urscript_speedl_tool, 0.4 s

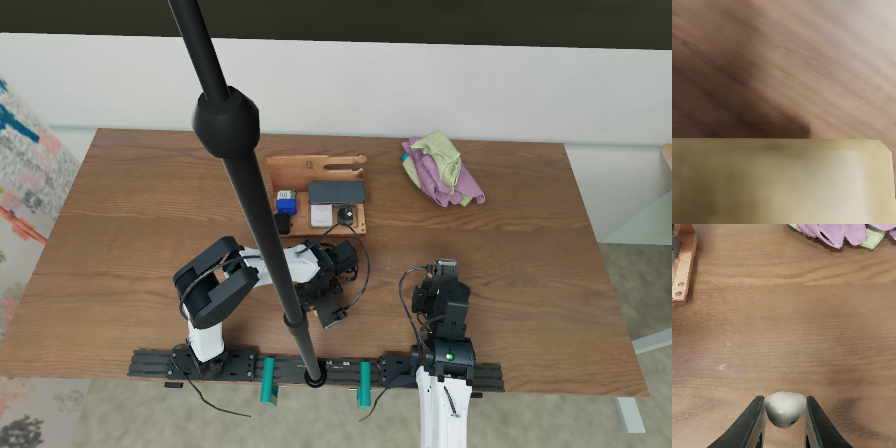R 237 852 335, 7 55 83, 100 0 -9, 18. L -34 981 330, -1 100 0, -87 -1 -50, 67. Camera 1001, 1 87 49, 100 -1 0

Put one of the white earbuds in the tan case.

speedl(in_tool([0.000, 0.000, 0.000, 0.00, 0.00, 0.00]), a=5) # right
rq_move(215) # right
speedl(in_tool([-0.001, -0.017, -0.105, 0.08, -0.01, 0.01]), a=5) # left
rq_move(66) # left
